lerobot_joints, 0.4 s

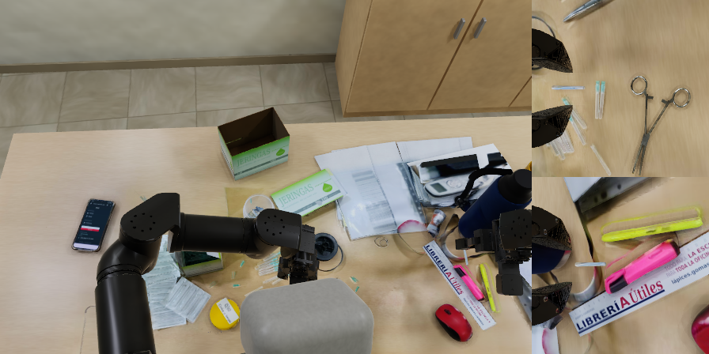R joints -72 -75 84 -81 80 -58 14, 439 -505 42, 26 0 -97, 2 100 0, 43. L joints -83 20 -108 -100 -19 -9 -71, 341 -29 39, 0 0 -100, 9 100 0, 44. Camera 2 36 1196, 49 2 -87, 2 -100 -1
{"right_j1.pos": -72.4, "right_j2.pos": -75.1, "right_j3.pos": 84.0, "right_j4.pos": -81.0, "right_j5.pos": 79.9, "right_j6.pos": -57.9, "right_j7.pos": 13.7, "right_grip.pos": 46, "left_j1.pos": -83.1, "left_j2.pos": 19.9, "left_j3.pos": -107.7, "left_j4.pos": -99.7, "left_j5.pos": -19.0, "left_j6.pos": -8.6, "left_j7.pos": -71.2, "left_grip.pos": 48}

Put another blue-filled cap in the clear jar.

{"right_j1.pos": -72.1, "right_j2.pos": -75.2, "right_j3.pos": 84.3, "right_j4.pos": -81.1, "right_j5.pos": 80.4, "right_j6.pos": -57.4, "right_j7.pos": 13.2, "right_grip.pos": 47, "left_j1.pos": -82.9, "left_j2.pos": 19.9, "left_j3.pos": -107.5, "left_j4.pos": -99.7, "left_j5.pos": -19.1, "left_j6.pos": -8.7, "left_j7.pos": -71.3, "left_grip.pos": 47}
